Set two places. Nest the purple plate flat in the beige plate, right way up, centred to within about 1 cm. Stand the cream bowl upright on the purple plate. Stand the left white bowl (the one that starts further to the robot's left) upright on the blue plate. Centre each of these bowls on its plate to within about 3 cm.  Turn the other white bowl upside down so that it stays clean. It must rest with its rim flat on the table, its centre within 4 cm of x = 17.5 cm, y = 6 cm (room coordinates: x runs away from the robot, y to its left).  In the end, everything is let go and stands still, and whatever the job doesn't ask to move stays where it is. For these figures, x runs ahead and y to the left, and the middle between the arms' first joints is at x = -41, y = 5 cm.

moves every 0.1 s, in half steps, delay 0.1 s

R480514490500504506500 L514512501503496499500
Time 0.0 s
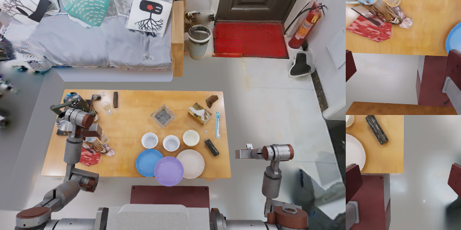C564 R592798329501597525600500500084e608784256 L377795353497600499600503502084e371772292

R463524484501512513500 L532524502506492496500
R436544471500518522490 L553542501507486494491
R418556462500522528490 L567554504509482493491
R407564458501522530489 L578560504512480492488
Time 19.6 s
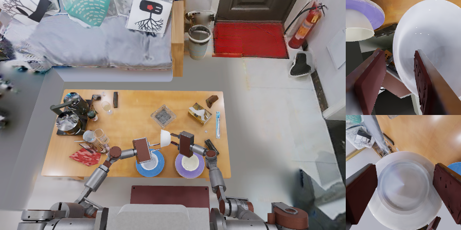C564 R489845372423540550498576436054e557783260 L468843356587538533474478594026e376787259

R499504502509492488490e520504510 L401470472
R497506503516484481490e524502516 L402470475
R498508506520480476490 L406472476
R496510509523476468490 L428478481e463494468
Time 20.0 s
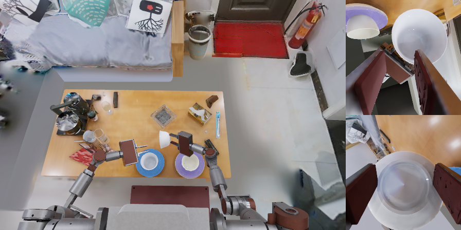C564 R487846372423543547511581443054e560783262 L449836351587538533474478594026e362787250

R495512509528470461490 L447486486e479496477
R496512509530468460490 L475494492
R496512511532468461490 L493498497
R494514510533468459490
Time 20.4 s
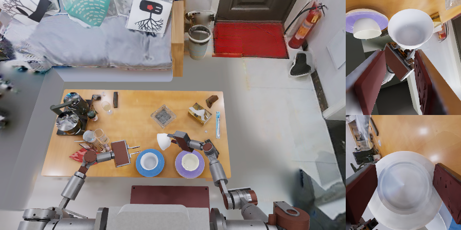C564 R486849374427555540544583467054e562782268 L439834349586538533474478594026e357786246

R494514510531468458490
R495514509531468458490
R496512511531468458490
R494514510530468460490
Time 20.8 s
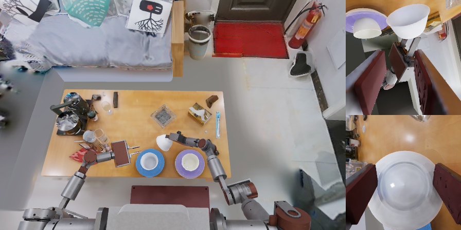C564 R485853375436567538572569499054e563780273 L440833349586538533474478594026e357786246

R494516510532468461490
R494518510533468459490
R494518510531468458490
R494518510530468460490
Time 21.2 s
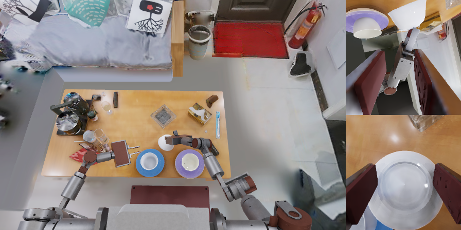C564 R484857377449576541585541532054e562778277 L440833349586538533474478594026e357786246

R494520510530468462490
R493520508525474469490
R495520507521480474490
R496524505514486482490e494490515
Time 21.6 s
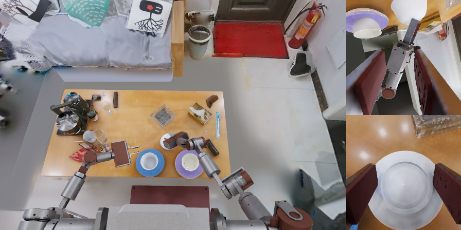C564 R483861379459579547583510555054e559776280 L440833349586538533474478594026e357786246

R497526503509490488490e493490517
R499514504505496493490
hold
hold
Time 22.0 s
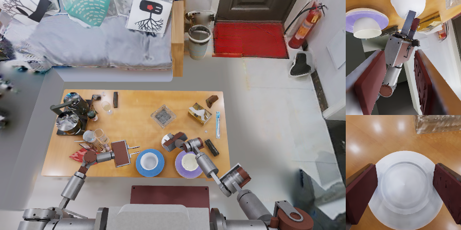C564 R483865379463579548579500561054e558775282 L440833349586538533474478594026e357786246

hold
hold
R502514501501500503490
R500528500
R500526500
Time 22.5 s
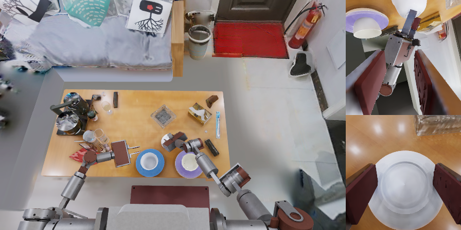C564 R483867380462579549580500561054e557774282 L440833349586538533474478594026e357786246

R497514501
R498508499501500503515
R498504499501500503515
R500502500500500500507
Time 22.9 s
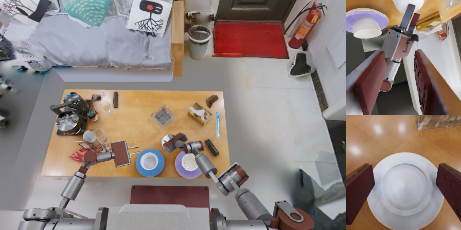C564 R483870380461578550580501561064e555773283 L440833349586538533474478594026e357786246

hold
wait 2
R503480497
R504460495
R520444493
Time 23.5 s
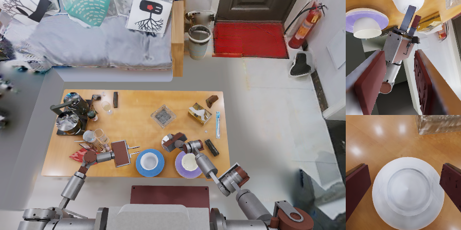C564 R482866380461578550579501561068e557775281 L440833349586538533474478594026e357786246

R534438485
R559440480
R577444478
R589448475
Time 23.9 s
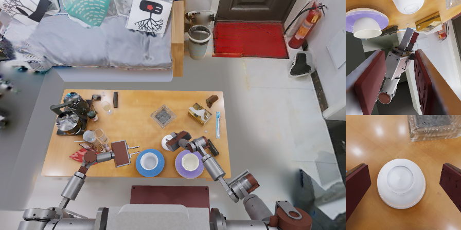C564 R490853376461577550579501561068e570781275 L440833349586538533474478594026e357786246

R592446473
R585450475
R577454478
R558466484
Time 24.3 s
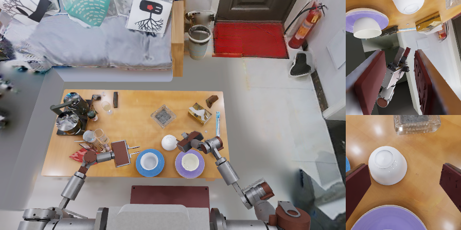C564 R505843372461578549579500561068e584785269 L440833349586538533474478594026e357786246

R542476491
R521488495
R507498498
hold
